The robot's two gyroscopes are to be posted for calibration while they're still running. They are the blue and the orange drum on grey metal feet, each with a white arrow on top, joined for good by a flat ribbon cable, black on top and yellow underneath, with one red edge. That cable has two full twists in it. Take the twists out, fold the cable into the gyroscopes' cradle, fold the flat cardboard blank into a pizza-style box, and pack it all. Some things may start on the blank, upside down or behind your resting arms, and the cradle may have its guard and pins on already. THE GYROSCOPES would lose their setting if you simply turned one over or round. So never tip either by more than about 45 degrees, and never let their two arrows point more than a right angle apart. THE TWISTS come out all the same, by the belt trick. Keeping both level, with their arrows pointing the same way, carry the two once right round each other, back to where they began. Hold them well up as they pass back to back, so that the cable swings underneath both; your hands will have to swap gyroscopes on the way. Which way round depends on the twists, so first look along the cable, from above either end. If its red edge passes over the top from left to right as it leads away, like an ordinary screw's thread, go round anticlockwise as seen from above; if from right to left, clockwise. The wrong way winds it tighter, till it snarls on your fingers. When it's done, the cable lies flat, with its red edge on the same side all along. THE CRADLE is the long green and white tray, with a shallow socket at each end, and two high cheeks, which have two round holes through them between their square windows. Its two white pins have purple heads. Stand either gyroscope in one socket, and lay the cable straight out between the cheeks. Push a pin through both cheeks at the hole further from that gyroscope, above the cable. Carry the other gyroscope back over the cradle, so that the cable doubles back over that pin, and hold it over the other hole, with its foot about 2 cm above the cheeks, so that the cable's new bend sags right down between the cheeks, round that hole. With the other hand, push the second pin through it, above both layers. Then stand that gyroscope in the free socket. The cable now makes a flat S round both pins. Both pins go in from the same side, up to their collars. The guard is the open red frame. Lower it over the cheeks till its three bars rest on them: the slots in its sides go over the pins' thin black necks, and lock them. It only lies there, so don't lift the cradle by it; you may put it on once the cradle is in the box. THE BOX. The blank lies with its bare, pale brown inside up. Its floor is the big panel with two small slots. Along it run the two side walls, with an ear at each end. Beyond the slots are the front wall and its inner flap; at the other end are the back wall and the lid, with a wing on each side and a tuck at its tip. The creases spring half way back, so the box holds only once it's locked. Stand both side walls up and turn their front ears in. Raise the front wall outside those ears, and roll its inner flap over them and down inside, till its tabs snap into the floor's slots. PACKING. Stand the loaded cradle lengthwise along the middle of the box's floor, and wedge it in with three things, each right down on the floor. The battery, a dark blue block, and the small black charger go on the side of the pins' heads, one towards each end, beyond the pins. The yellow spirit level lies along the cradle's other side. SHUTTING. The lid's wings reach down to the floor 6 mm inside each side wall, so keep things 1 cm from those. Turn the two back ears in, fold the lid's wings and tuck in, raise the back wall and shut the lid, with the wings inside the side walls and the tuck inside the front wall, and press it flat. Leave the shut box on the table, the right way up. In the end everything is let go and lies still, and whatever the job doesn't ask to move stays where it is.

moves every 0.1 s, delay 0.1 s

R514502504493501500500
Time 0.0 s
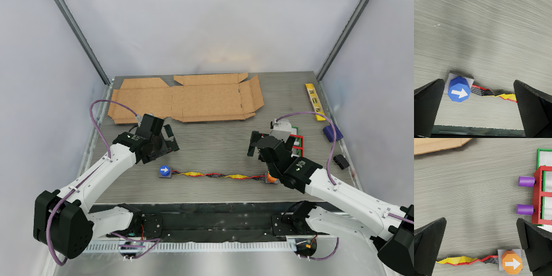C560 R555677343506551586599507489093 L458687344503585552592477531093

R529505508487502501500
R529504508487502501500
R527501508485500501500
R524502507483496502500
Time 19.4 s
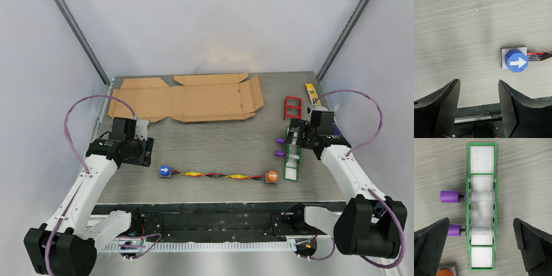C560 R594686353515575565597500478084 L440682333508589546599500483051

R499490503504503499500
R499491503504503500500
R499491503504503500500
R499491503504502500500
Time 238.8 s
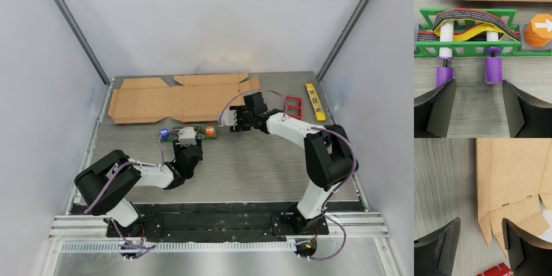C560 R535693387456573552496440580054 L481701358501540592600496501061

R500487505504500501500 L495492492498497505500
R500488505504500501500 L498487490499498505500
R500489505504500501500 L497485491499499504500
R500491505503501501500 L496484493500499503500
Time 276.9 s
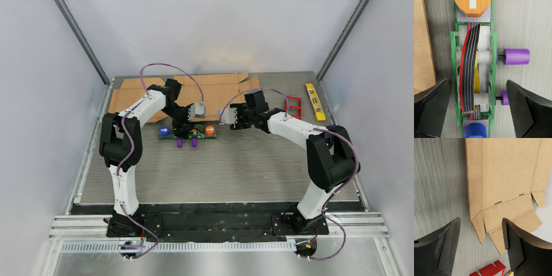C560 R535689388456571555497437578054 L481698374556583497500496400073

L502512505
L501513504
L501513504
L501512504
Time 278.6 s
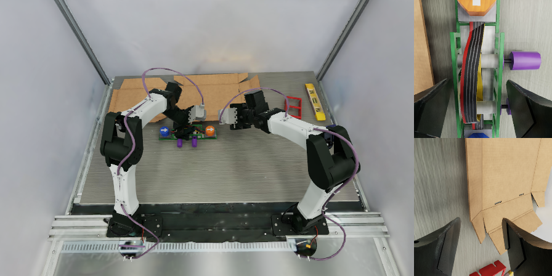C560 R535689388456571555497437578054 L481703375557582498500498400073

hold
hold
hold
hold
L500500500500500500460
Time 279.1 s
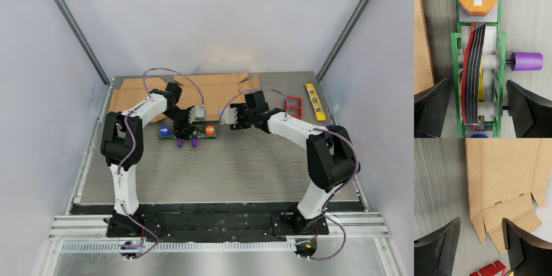C560 R535689388456571555497437578054 L481703375557582498500498400073

L500500500500500500460
L500500500500500500460
L500500500500500500460
L500500500500500500460
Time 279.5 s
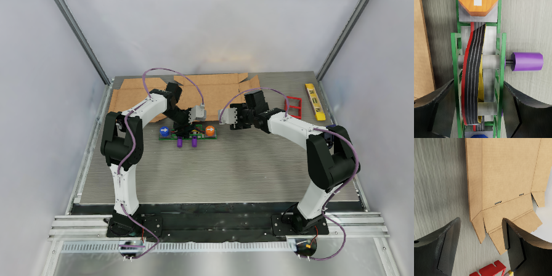C560 R535689388456571555497437578054 L481703375557582498500498400054

L500500500500500500460
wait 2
L499488498
L499477497
L498468492
L498459489
L495457478
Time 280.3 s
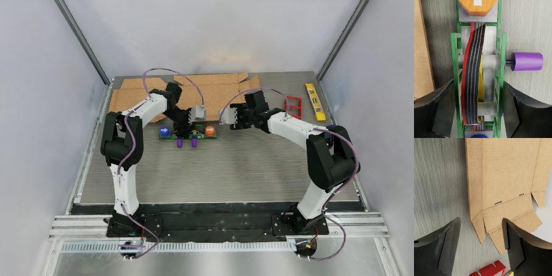C560 R535689388456571555497437578054 L481703375556582497499497400054

L493455467
L491457457503498499490
L491458454505498498490
L495459470507498498490
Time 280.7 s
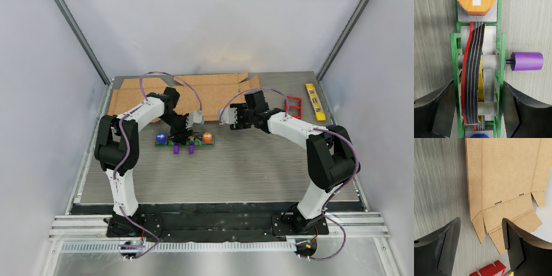C560 R535689388456571555497437578054 L477702361554584491499490400054

L497462474509498497490
L499465476510498496490
L501469479510498496490
L500469474509498497490
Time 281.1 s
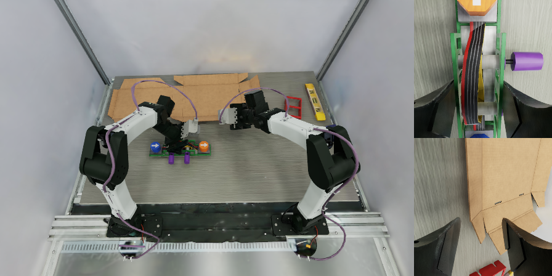C560 R535689388456571555497437578054 L473700350554584492500490400054

L501471472508498497490
L502473480509499497490
L500474476508498497490
L499476474508498497490
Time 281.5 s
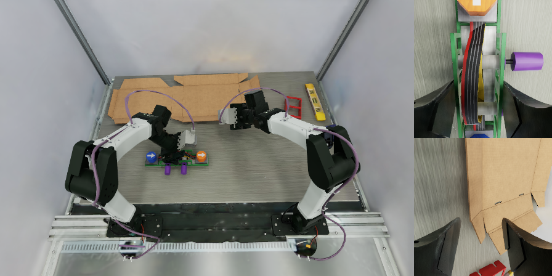C560 R535689388456571555497437578054 L472698340554584492500491400054

L500478478508498497490
L499479474507498497490
L500480475507498497490
L501482482507498497490
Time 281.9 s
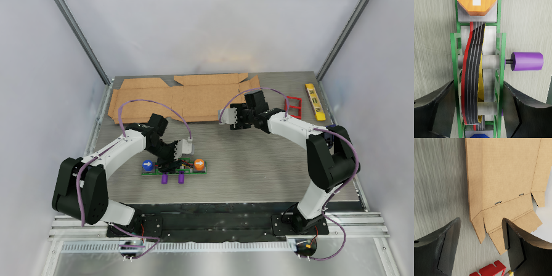C560 R535689388456571555497437578054 L469698329555584494501492400054

L501487484507498497490
L503492490506499497490
L503493496506499497490
L505495499506499497490
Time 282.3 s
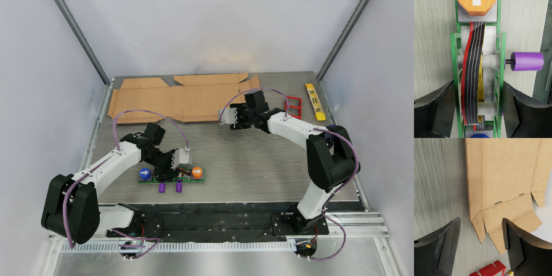C560 R535689388456571555497437578054 L468700321554584493501491400054

L506494505508499497490
L507495506509499496490
L507494508508498496490
L507493510508498496490
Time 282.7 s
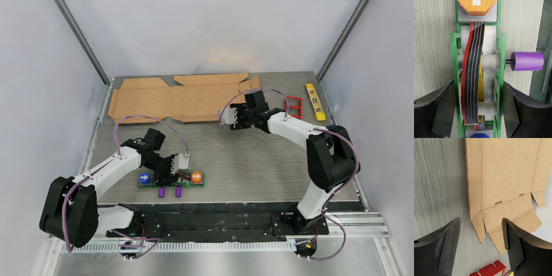C560 R535689388456571555497437578054 L467703319554584494500492400054

L507494510507498497490
L507496510506499497490
L507499510506499497490
L507501510506499497490
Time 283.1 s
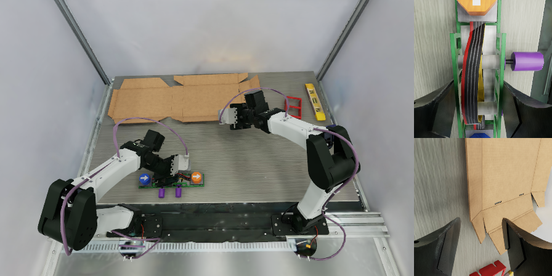C560 R535689388456571555497437578054 L467703319555584495501493400054

L507501510506499497490
L507500511506499498490
L507500511505499498490
L507500511505499498490
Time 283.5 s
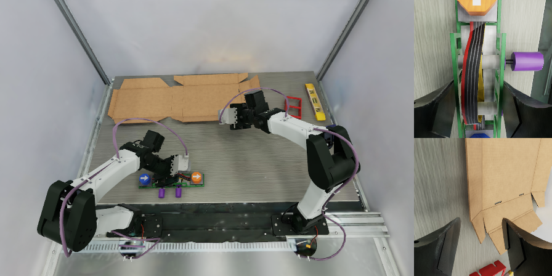C560 R535689388456571555497437578054 L467703319555583495501494400054

L507500511505499498490
L507500511505499498490
L507500511505499498490
L507500511505499498490
L506500509505499498490
L505500507505499498490
L504500506505499498527
L503500504505499498527
L503499505504499498525
L502497504503499499500
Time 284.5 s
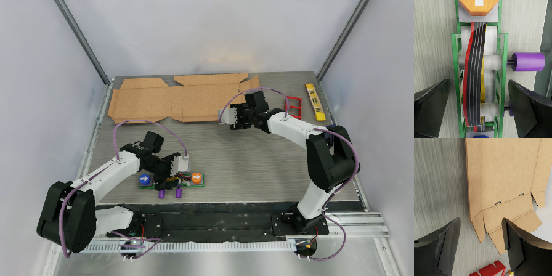C560 R535689388456571555497437578054 L467704320556583497501496400079

L501473503503499499500
L500451501
L495439508505499500500
L489436515507499500500
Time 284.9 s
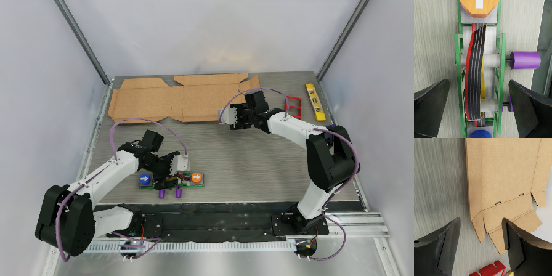C560 R535689388456571555497437578054 L468695322557582500501500400079

L479459519507498503495
L470478522507498505495
L471489524508500505500
L471492530511501506494
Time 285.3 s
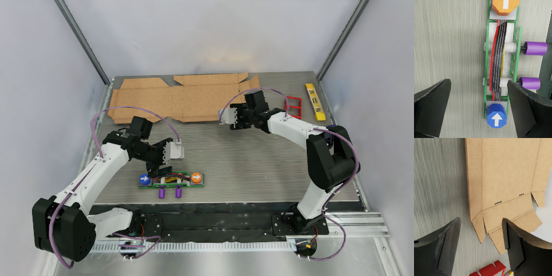C560 R535689388456571555497437578054 L461686329556582508505507400075

L471491536514501506494
L470490541516501506500
L468490546518501507495
L468489549519501507495
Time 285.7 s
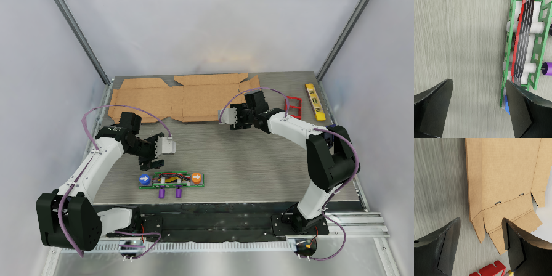C560 R535689388456571555497437578054 L453687337554583516506515401069

L468489550520501508500
L467488551520500508495
L467487551520500508495
L466487552520500508500
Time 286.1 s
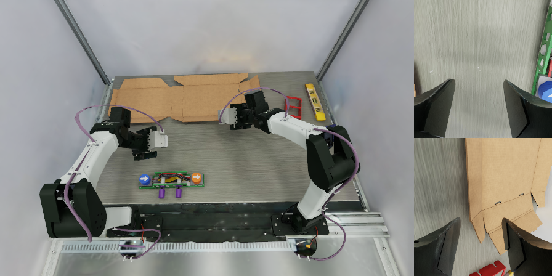C560 R535689388456571555497437578054 L445687349551581527506528404062

L466486552520499508495
L466485552520499508495
L467484552520499508500
L467484553520499508495
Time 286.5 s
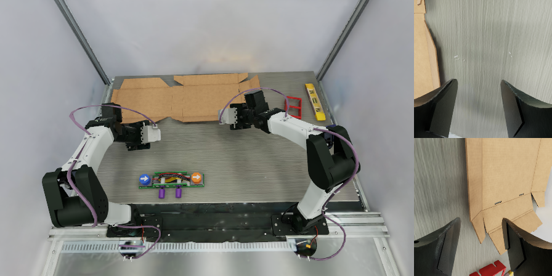C560 R535689388456571555497437578054 L435688361547579538506541409057

L468483553520499507495
L470483550519500506500
L476482541517500505500
L481485536514500504500
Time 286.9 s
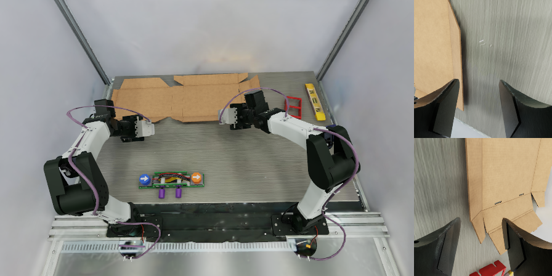C560 R535689388456571555497437578054 L427689372543576548505551414053

L486488530512500504500
L487490528510500503500
L487490525509500503500
L488489523509500503500
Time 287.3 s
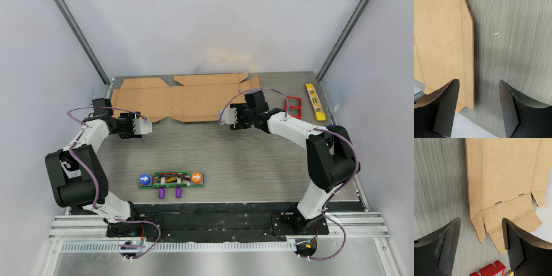C560 R535689388456571555497437578054 L424691377542575552504555417053

L489487522509500503500
L491487521508500502500
L491487520508499502500
L490488520507499502500
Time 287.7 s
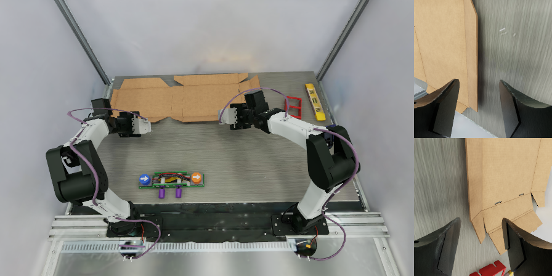C560 R535689388456571555497437578054 L422692380542573553504557418053

L491487518507499502500
L493486516506500502500
L494485514506500502500
L495483513506500502500
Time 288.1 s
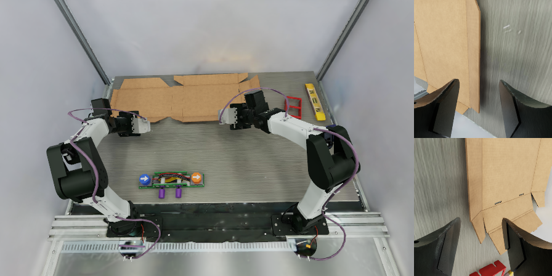C560 R535689388456571555497437578054 L421693381542573554504558419053

L495484512506499502500
L495485512505499502500
L495485511505499502500
L495485511505499502500
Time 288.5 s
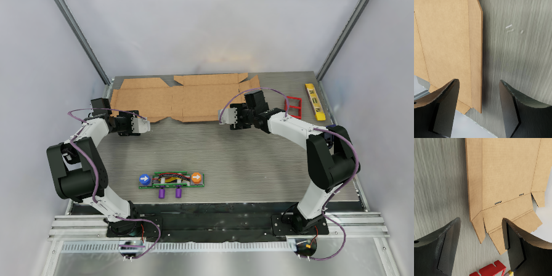C560 R535689388456571555497437578054 L421693382542573555503559419053

L495485511505499502500
L495485511505499502500
L495485511505499502500
L495485510505499502500
L496487509504499501500
L497490507503499501500
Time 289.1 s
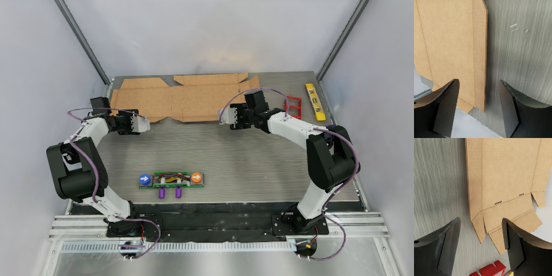C560 R535689388456571555497437578054 L420691383541571557503561421053

L497493504
L498494503
L498494503
L498494503
L498494503
L498494503
L498494503
L498495503
L498496502
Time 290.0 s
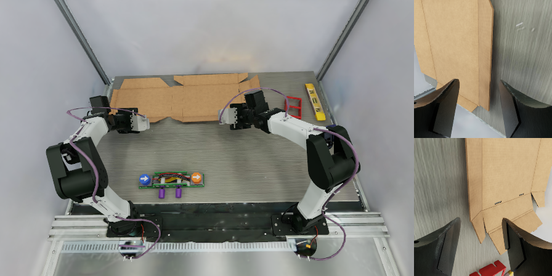C560 R535689388456571555497437578054 L420690384541571558503562422053

L498497501
L499498500
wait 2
R499510501503500500490 L499508501503499500490
R497520503506500500490 L498518503506499500490
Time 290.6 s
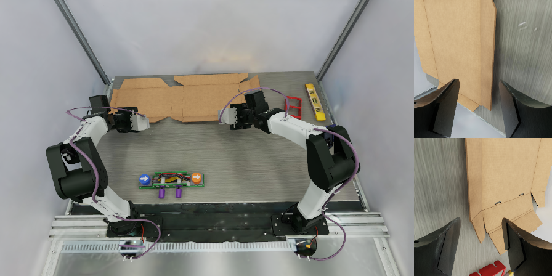C560 R535690388456570556497437577047 L420689386540570560502564424047

R496529504509501500486 L499529503508499500486
R496532507511502500492 L500539501508499499492
R494522509510501500495 L501530501505500499495
R494510509508501500500 L501518502504500499500
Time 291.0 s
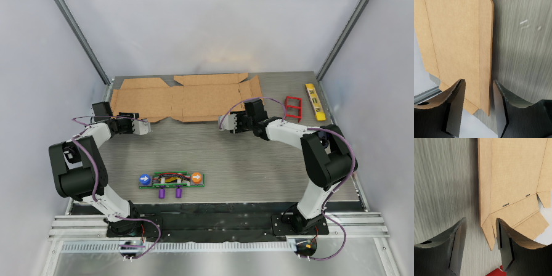C560 R535700387457568559498433574037 L419698386539566564502569428036

R495503514507500500500 L501510506503500499500
R496505517505500500500 L502513508
R497513518 L502521508
R498516520 L503524509498500498500
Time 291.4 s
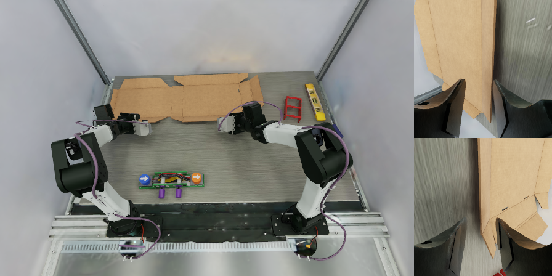C560 R535702390456566561498432573037 L418699389539564566502571430036

R498508518503500500500 L503516508
R498503518504500500500 L502509510
R499501518504500500500 L501506512
R499503519504500500500 L502507512
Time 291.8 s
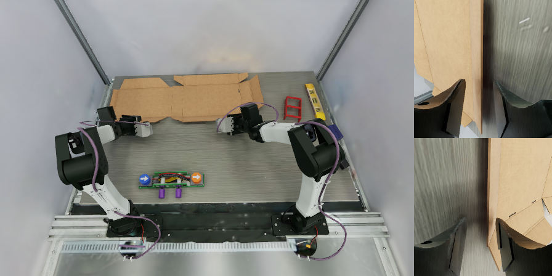C560 R534705392457566561498432573037 L418703391539564566502571429036

R500504517503500500500 L503509508
R501502513 L504507504
R501501510 L505504502
R501501508502500500464 L505503502499500499464
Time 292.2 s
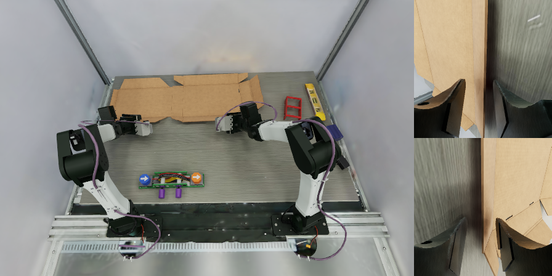C560 R533706394457566562498431572037 L417705393539564566503571430036

R501501508502500500464 L505503502499500499464
R501501508502500500477 L505503501499500499478
R503510501 L506510496496499498500
R503513498496500499500 L506511495496500498500
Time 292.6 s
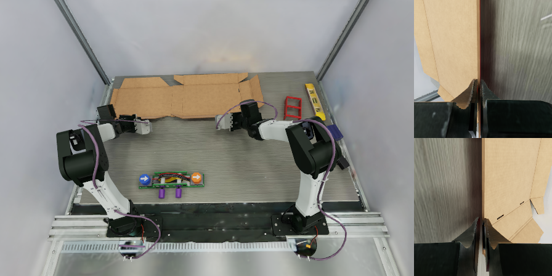C560 R533703397456562565498427569003 L417703394539562568502573432002

R503512498496500499500 L506511495496500499500
R503508498497500499499 L506507495496500499499
R503505498497500499499 L506504495496500499499
R503503498497500499499 L506501495496500499499
R503500498497500499499 L506499495496500499499
R503500498497500499499 L506499495496500499499
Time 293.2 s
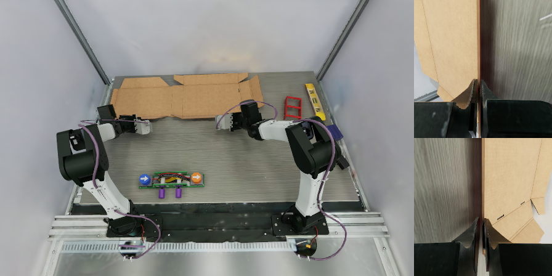C560 R533703397456562565498427569003 L417703394539563567502573431002

R503500498497500499499 L506499495496500499499
R503500498497500499499 L506499495497500499499
R503500498 L506499495497500499499
R503500498 L506499495497500499499
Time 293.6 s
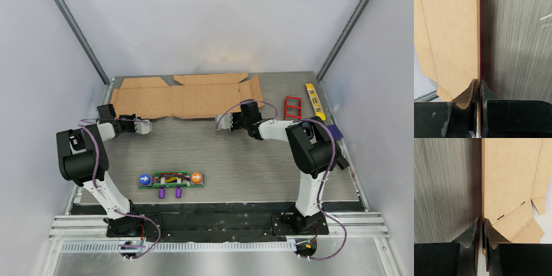C560 R533703397456563564498428569003 L417703394539563567502572431002

R503501498 L506500495497500499499
R503501498 L506500495497500499499
R503501498 L506499495497500499499
R503501498 L506500495497500499499
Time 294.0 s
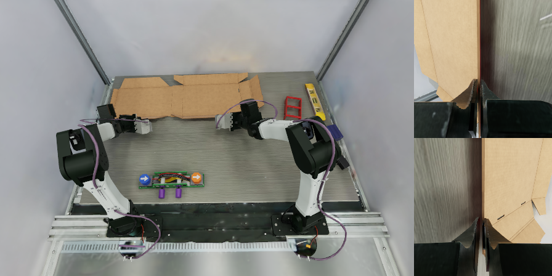C560 R533703397456563564498428570003 L417703394539563567502572431002

R503501498 L506500495497500499499
R503501498 L506499495
R503501498 L506499495
R502501498 L506500495497500499499
